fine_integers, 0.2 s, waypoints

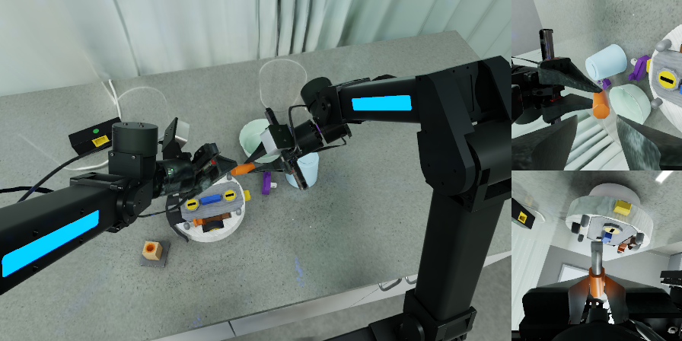R 361 -74 165, -1 90 -44, -95 -14 -26, 17. L 348 -21 193, 25 -82 -52, 14 56 -81, 39. Camera 28 15 713, 50 -15 -85, -26 -96 1
36055,-7364,16465,-17198,12531,7922,1740,34761,-2078,19257,123,25096,-13449,3943

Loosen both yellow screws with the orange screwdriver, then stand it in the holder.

36098,-7300,16806,-17055,12465,7986,0,34761,-2100,19253,119,25110,-13462,3834
